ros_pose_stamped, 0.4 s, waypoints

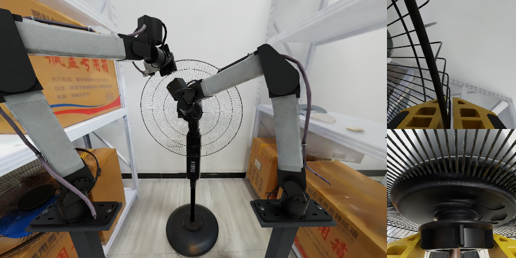R 381 -11 972, 91 -10 -41, -11 -99 2, 50. L 371 71 1195, 97 -25 -6, 14 30 94, 4. Camera -308 -4 1127, 95 -3 -32, -3 -100 2
right_pose: {position: {x: 0.3814, y: -0.0106, z: 0.9723}, orientation: {x: 0.839, y: -0.039, z: 0.541, w: 0.038}}
right_gripper: {position: 0.0502}
left_pose: {position: {x: 0.3706, y: 0.0709, z: 1.1946}, orientation: {x: 0.495, y: 0.534, z: 0.325, w: 0.603}}
left_gripper: {position: 0.0037}

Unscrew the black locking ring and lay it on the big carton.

right_pose: {position: {x: 0.3633, y: -0.0114, z: 0.9688}, orientation: {x: 0.837, y: -0.043, z: 0.543, w: 0.040}}
right_gripper: {position: 0.0082}
left_pose: {position: {x: 0.3707, y: 0.0709, z: 1.1947}, orientation: {x: 0.495, y: 0.534, z: 0.325, w: 0.603}}
left_gripper: {position: 0.0000}
